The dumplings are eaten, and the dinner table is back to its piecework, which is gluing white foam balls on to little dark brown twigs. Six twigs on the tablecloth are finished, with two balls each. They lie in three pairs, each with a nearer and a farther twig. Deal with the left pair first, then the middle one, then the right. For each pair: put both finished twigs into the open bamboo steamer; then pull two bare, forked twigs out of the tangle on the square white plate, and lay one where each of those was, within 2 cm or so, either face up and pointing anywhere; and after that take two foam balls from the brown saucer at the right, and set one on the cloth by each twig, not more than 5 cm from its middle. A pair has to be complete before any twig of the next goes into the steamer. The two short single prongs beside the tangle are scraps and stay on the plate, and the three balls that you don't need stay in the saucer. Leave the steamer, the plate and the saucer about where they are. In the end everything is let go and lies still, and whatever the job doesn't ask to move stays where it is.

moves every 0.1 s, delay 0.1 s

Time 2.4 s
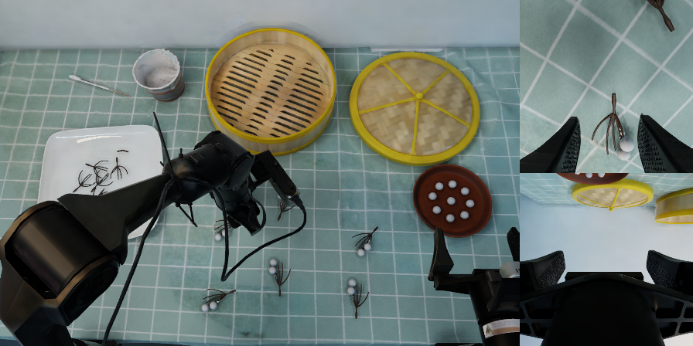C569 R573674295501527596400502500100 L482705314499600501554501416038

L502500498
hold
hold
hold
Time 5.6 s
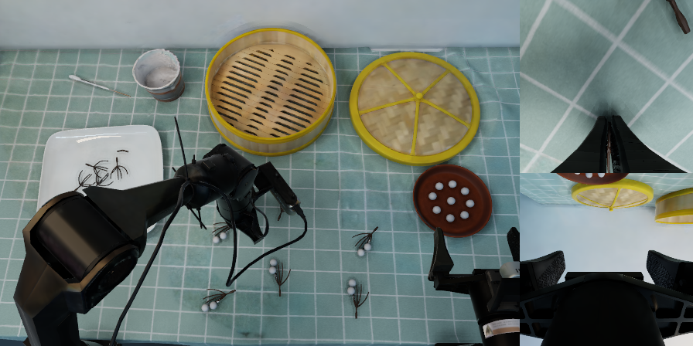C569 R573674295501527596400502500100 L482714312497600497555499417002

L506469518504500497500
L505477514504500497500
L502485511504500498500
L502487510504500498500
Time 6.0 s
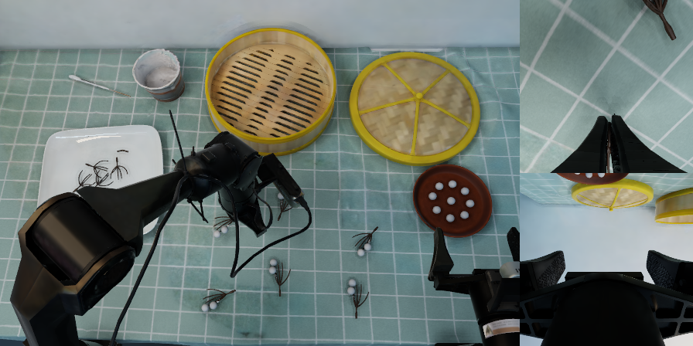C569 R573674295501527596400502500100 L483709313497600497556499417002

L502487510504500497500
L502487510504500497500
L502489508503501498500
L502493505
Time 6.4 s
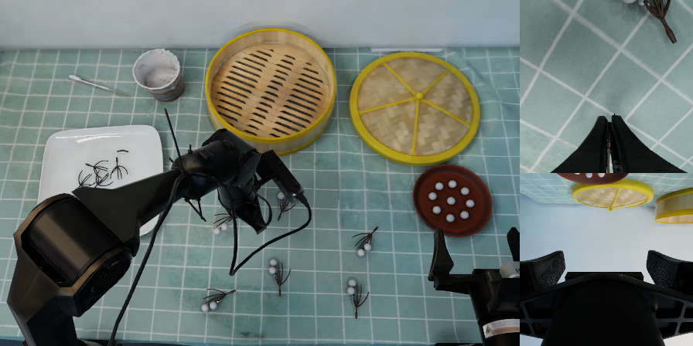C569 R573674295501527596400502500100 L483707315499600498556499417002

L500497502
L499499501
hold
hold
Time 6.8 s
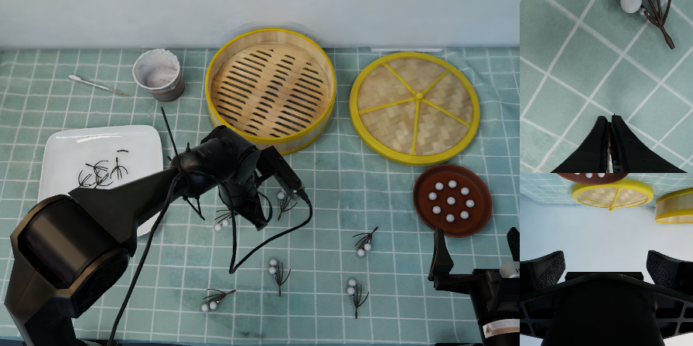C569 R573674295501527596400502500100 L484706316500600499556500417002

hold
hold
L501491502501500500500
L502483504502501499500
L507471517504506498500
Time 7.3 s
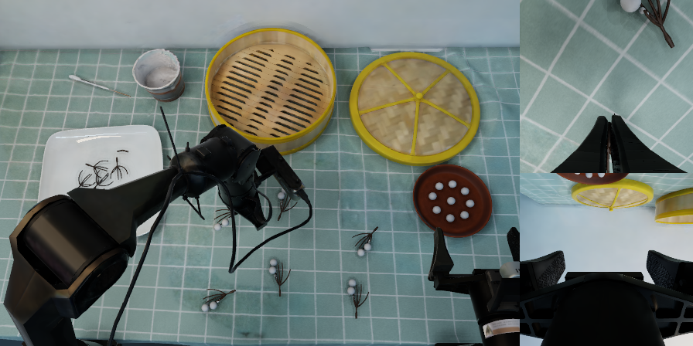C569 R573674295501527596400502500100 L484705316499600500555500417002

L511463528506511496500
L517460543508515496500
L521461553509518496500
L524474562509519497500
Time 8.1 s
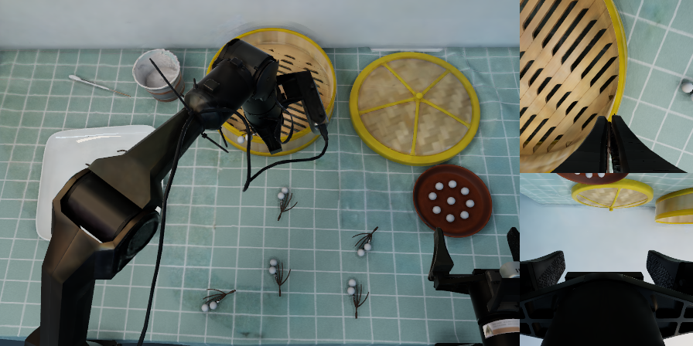C569 R573674295501527596400502500100 L498688350512598517524514404002

L508554522499515505500
L503546508496509505500
L502534503497505503500
L502519502
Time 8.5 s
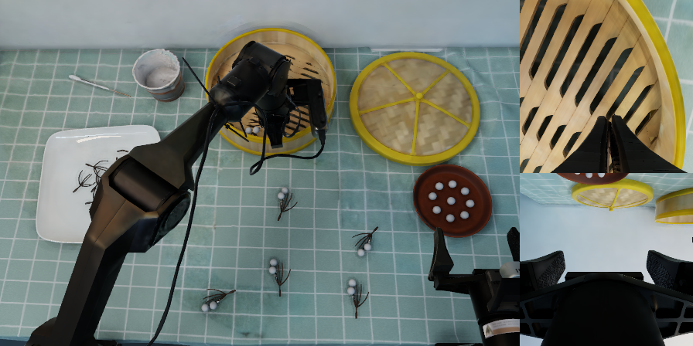C569 R573674295501527596400502500100 L500703357509599514508513401002

L502509501
L503505502
L503504502
L503504502
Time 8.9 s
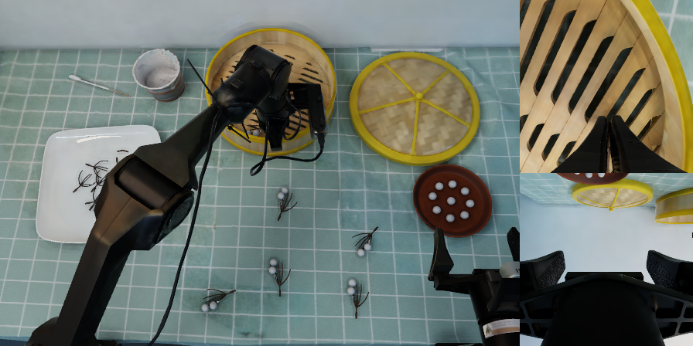C569 R573674295501527596400502500100 L500706357508599513507512401002

L502504501
L502503501
L502502501
L501502500
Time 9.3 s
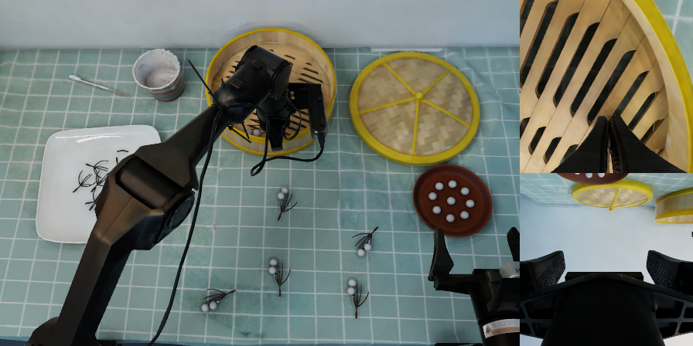C569 R573674295501527596400502500100 L501706357508599513508512401002

hold
hold
hold
L501498499499500500515
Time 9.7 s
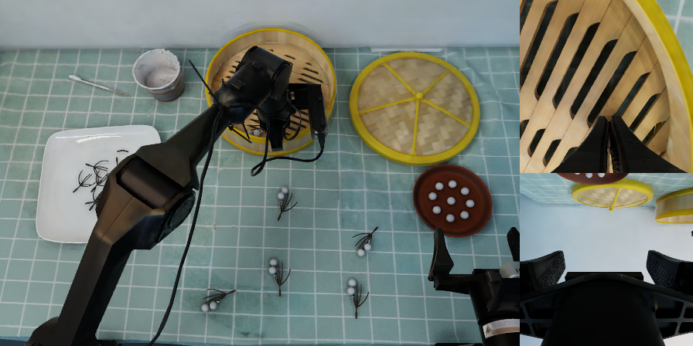C569 R573674295501527596400502500100 L501707358508599513508512401002

L501497499499500500515
L500490499501500499510
L499483498502500499500
L498466493503498497500
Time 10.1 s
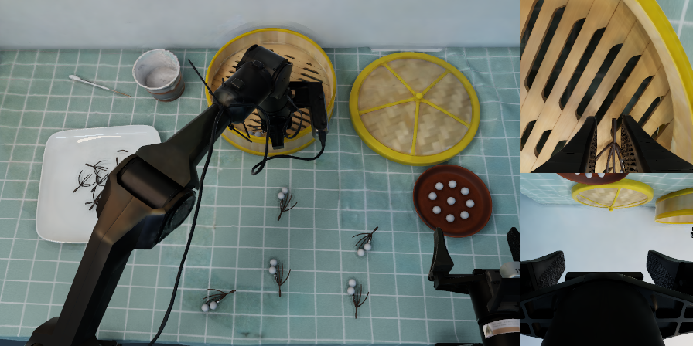C569 R573674295501527596400502500100 L501705358509599514508514401016

L497452489504496496500
L492456467501494497508
L487468447497493499508
L483489431494492501508
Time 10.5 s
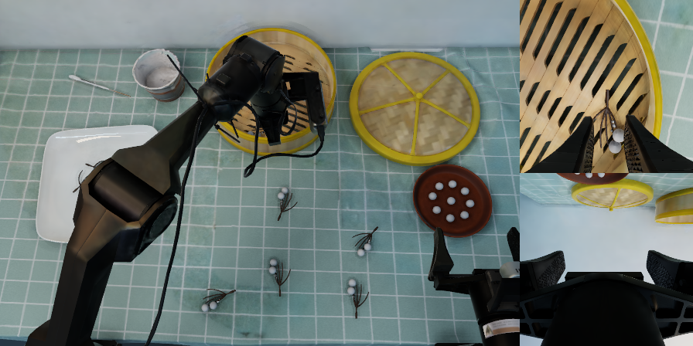C569 R573674295501527596400502500100 L499692353511598517512516402021

L483503425493492502505
L482512425494492502507
L482516427494492502506
L482517428495492502507
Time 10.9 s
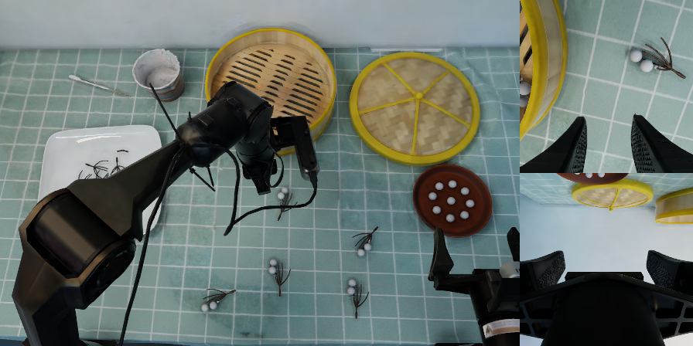C569 R573674295501527596400502500100 L492692328508599510519509402030

L481518428495492503505
L481519427495491503500
L480519428495491503500
L481518433495492503500
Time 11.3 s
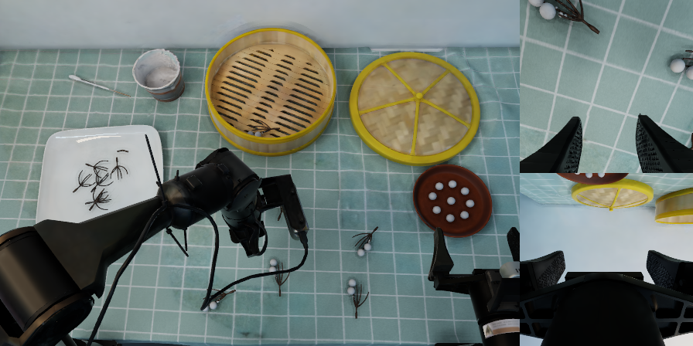C569 R573674295501527596400502500100 L486698303504600505527503404035

L482517437496492503500
L486514450497494503500
L488511460498494502500
L493506477499496501500
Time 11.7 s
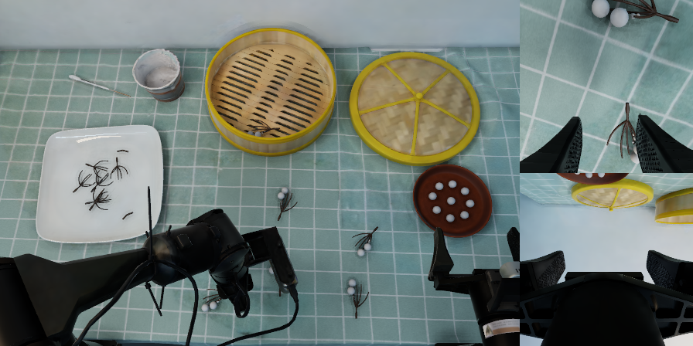C569 R573674295501527596400502500100 L481703284500600501534501406035

L495503489
L497501496
L497500497
L497500497
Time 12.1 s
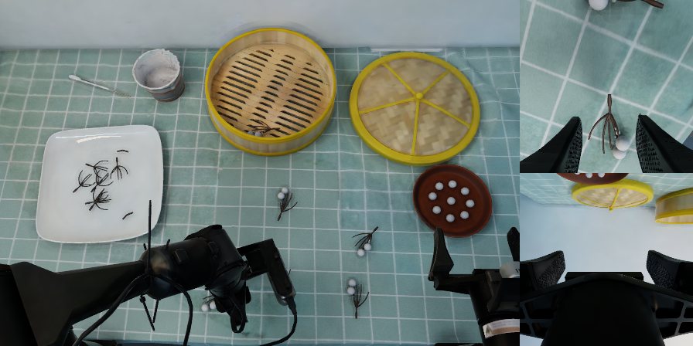C569 R573674295501527596400502500100 L480704280499600500536501407035

L497501497
L497501498
L498500498
hold
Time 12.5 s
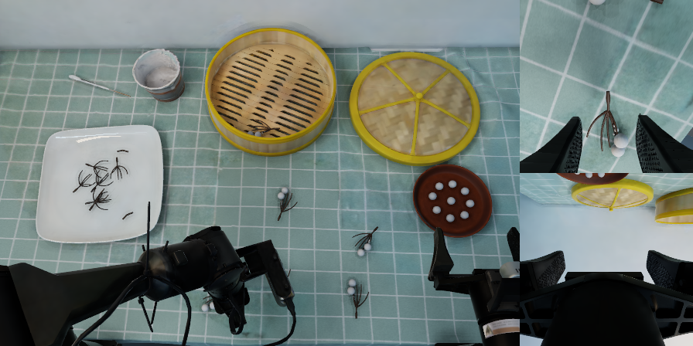C569 R573674295501527596400502500100 L479704279499600500536500407035

hold
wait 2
L500509500500500500495
L501517501500499501495
L501524501500499501495
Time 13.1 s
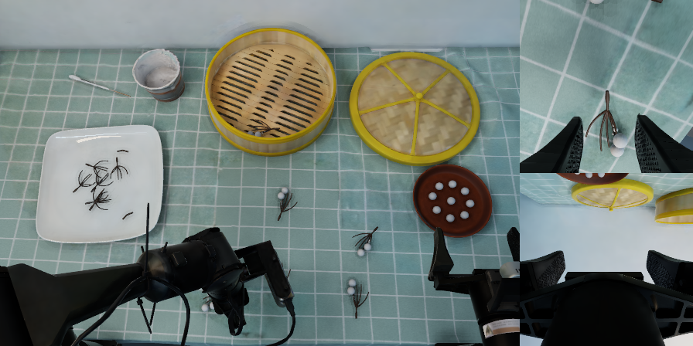C569 R573674295501527596400502500100 L479705279499600500537501407033

L501527501499499501495
L500522500499500500495
L500517500499500500495
L501511500499500500495
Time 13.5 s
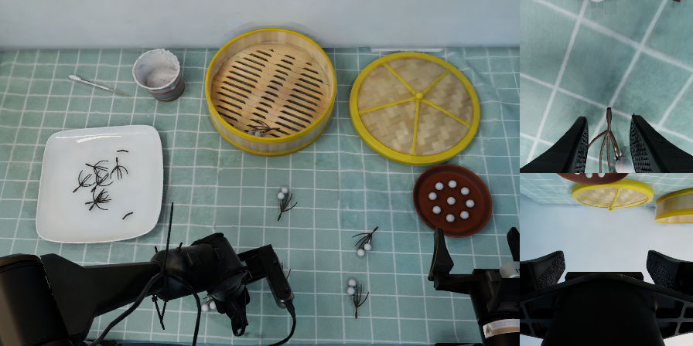C569 R573674295501527596400502500100 L479712279499600500537501407026

L500509500500500500495
L500507500500500500495
L499506500499500500495
L499504500499500501495
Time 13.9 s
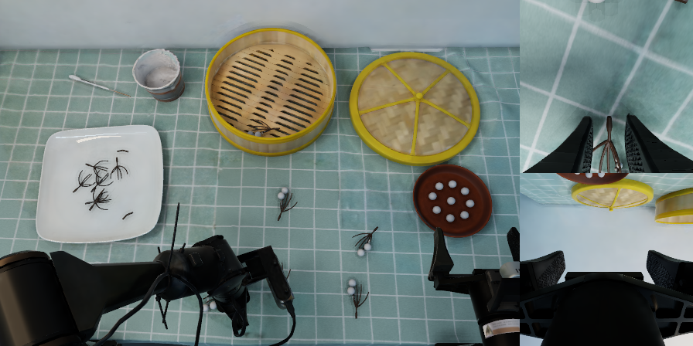C569 R573674295501527596400502500100 L480714280500600501538501407020

L499504499499500501495
L499503499499500501495
L499503500499500501495
L500502500499500501495
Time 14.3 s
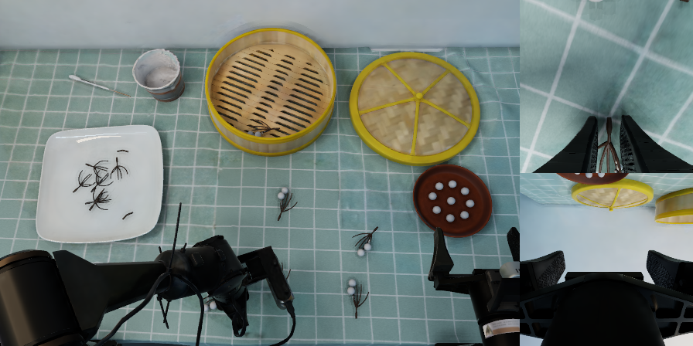C569 R573674295501527596400502500100 L480714279499600501538501407013

L500502500499500500495
L500502499499500500495
L500502499499500501495
L500502498
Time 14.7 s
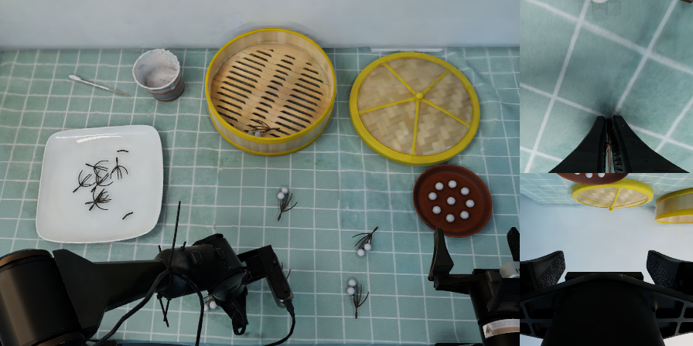C569 R573674295501527596400502500100 L480714280499600500537501407002

L500501498
L500501498
L500502498
L500492498500500500509
L500483499
L502474505
L504467512
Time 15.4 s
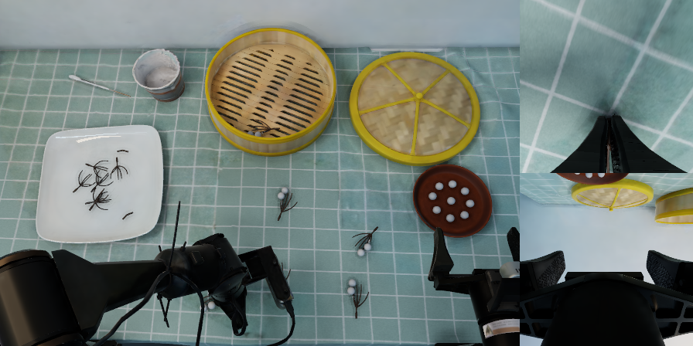C569 R573674295501527596400502500100 L479713279498600499537500407002

L504474512
L502483509
L500490505
L501492505
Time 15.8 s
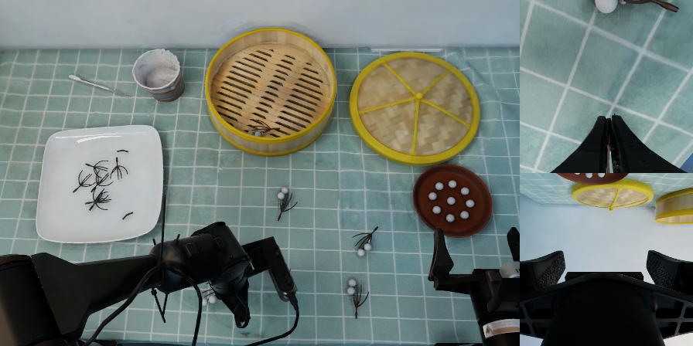C569 R573674295501527596400502500100 L480708281498600499538500407002

L502492505
L502492505
L501494504
L500496503
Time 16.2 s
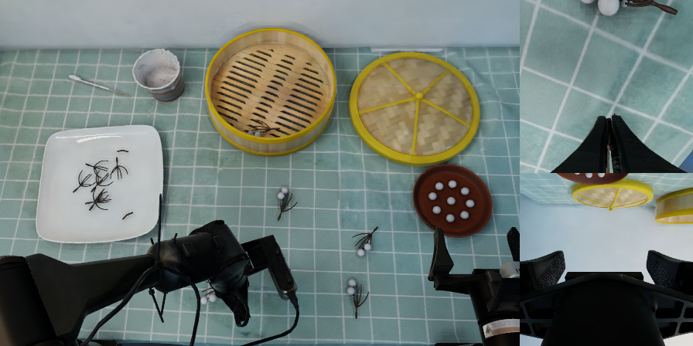C569 R573674295501527596400502500100 L480706282499600499538500407002

L500498502
hold
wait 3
L500492503
L500485506
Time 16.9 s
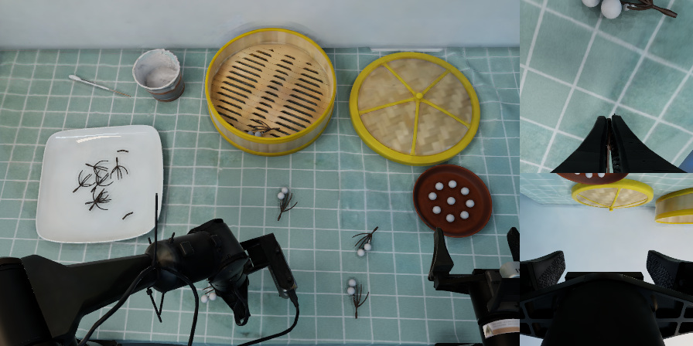C569 R573674295501527596400502500100 L481705282499600500538500407002

L502480524502500499500
L503479540503500498500
L504478557505500497500
L504478566505500497500
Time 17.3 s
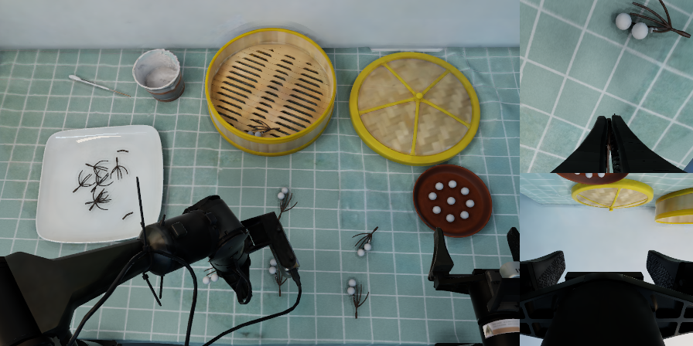C569 R573674295501527596400502500100 L482698292502600503538502408002

L504480570505500498500
L504480571505501498500
L504483572505501499500
L504485572505501499500
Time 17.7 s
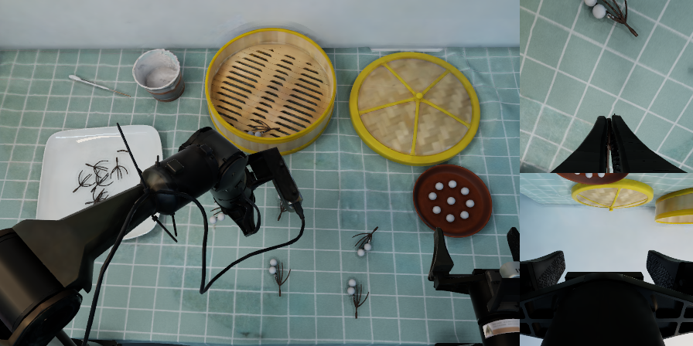C569 R573674295501527596400502500100 L485690316507599510539507408002

L504489573505500499500
L504493573505500498500
L505498574505500498500
L505502575504501498500
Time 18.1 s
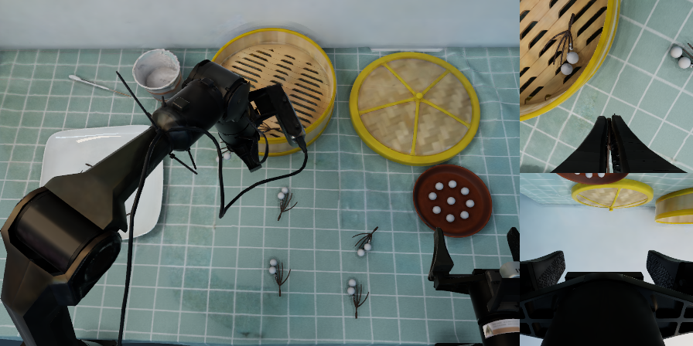C569 R573674295501527596400502500100 L486685342509598517539512409002

L506516571503501498500
L505529565502500499500
L505543543499500500500
L504552523495500501500
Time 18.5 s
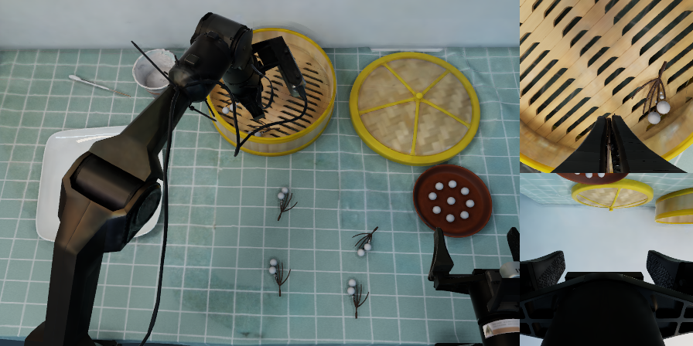C569 R573674295501527596400502500100 L488690367510597523539517410002

L504545507494500501500
L504534501494500501500
L503519499496500500500
L504509499
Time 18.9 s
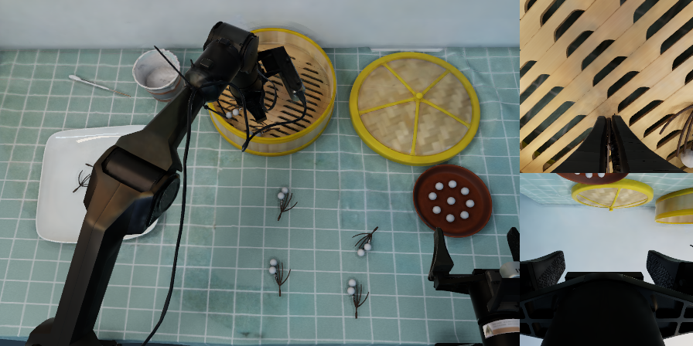C569 R573674295501527596400502500100 L488704370507598518539514409002

L504504498
L504503499
L503503498
L503504498
L503504498
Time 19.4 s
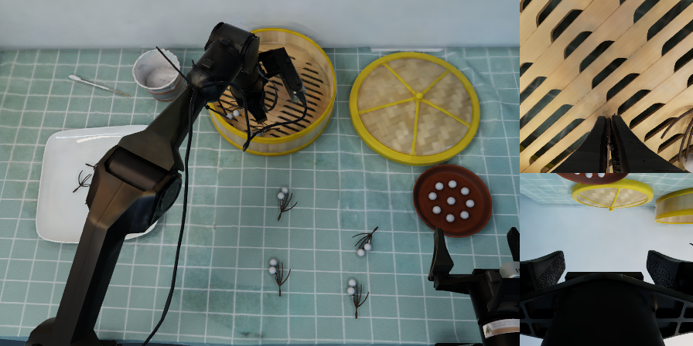C569 R573674295501527596400502500100 L488705370507598517539513409002

L502503499
L501502499
hold
hold
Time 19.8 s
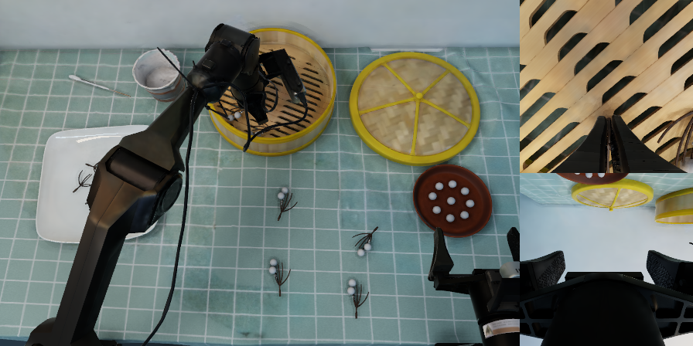C569 R573674295501527596400502500100 L488706370508598516539512409002

hold
L500499500501500500515
L500498500501500500515
L501489501502500499508
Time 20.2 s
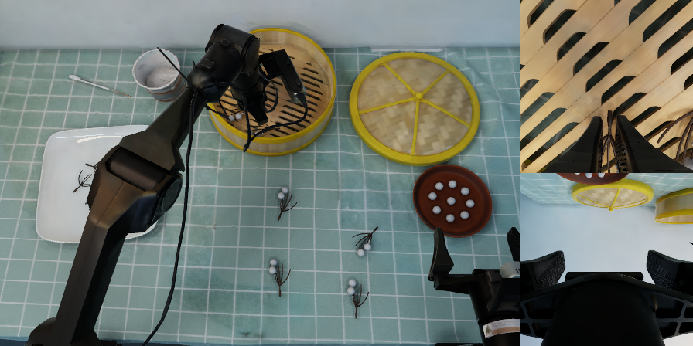C569 R573674295501527596400502500100 L488706370508598516539511409012

L501479502504500498500
L495463499505498497500
L489452495506496496500
L468458486503494498508
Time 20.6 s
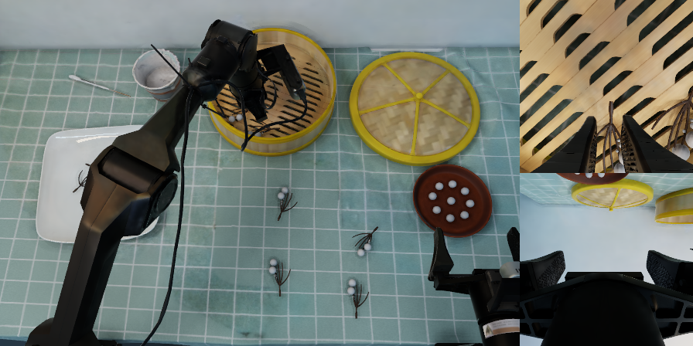C569 R573674295501527596400502500100 L488699369509598518539514409016

L448469478499492499508
L434487471496490501508
L429499469495490501505
L430507468495491502507
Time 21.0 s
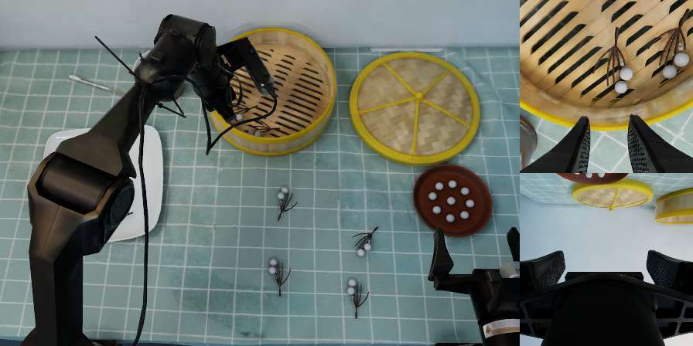C569 R573674295501527596400502500100 L471690361508598518548512413025

L432510468495492502505
L432511468495492502507
L432512468496492502506
L432513467496491502506
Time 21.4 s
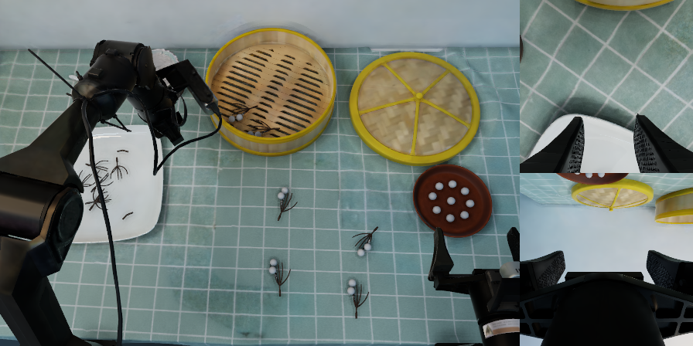C569 R573674295501527596400502500100 L448693349504599511556507417034

L432514467495491502500
L432514467495492502500
L432514467495492502500
L436514469495493502500
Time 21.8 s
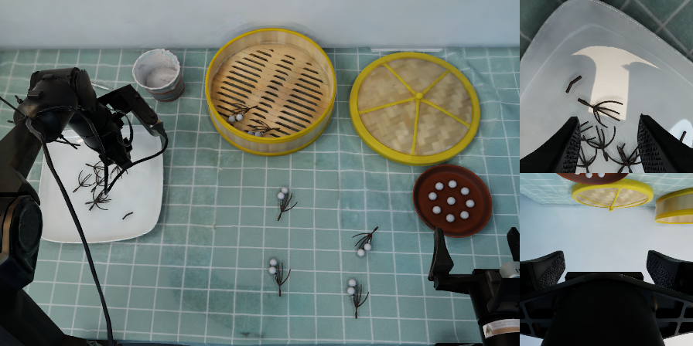C569 R573674295501527596400502500100 L424697338501600505564503424038

L440513470496493502500
L452510476497495502500
L461508480497497502500
L477504488
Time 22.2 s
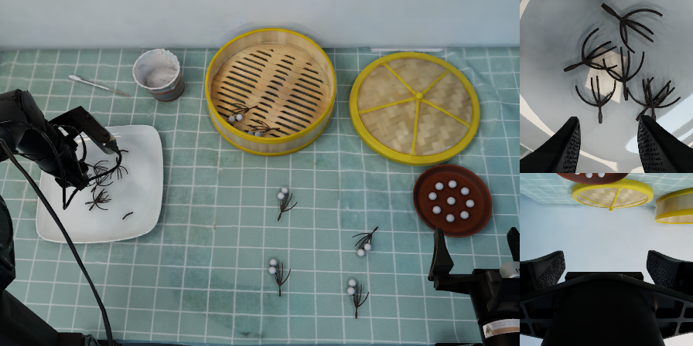C569 R573674295501527596400502500100 L406701329501600501571500430038

L488502493
L495502496
L497502497
L497502497
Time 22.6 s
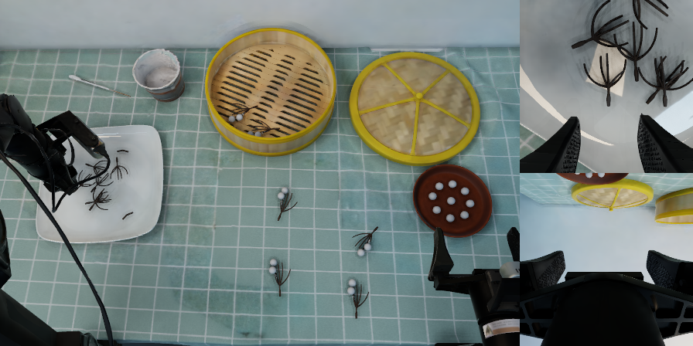C569 R573674295501527596400502500100 L403701328500600500572500430038

L497502497
L497501497
L498501498
hold
hold
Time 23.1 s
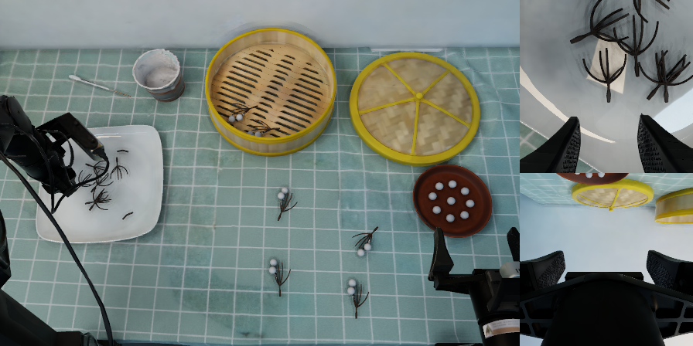C569 R573674295501527596400502500100 L402702327499600499571500430038

hold
L500505500500499500495
L501510499500499500495
L501518499500500500495
L502525499499500500495
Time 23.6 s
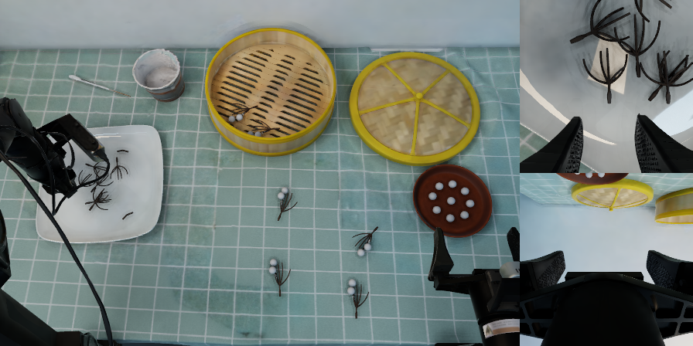C569 R573674295501527596400502500100 L402703327499600500571501430034

L502524499499500499495
L502521500500500499495
L502515501500500499495
L503513501500499499495
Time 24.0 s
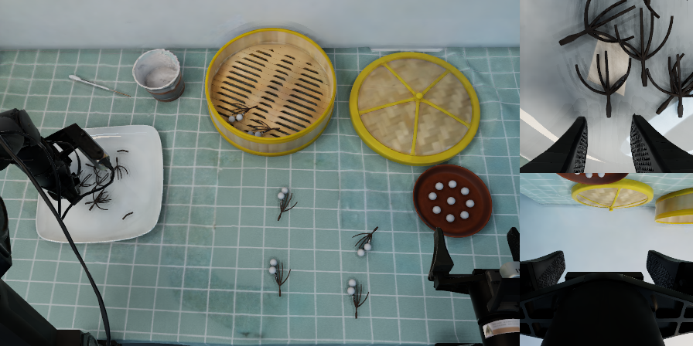C569 R573674295501527596400502500100 L401710326499600499571500429027

L503510501500499499495
L504508501500499499495
L504506501500499499495
L504505501500499499495
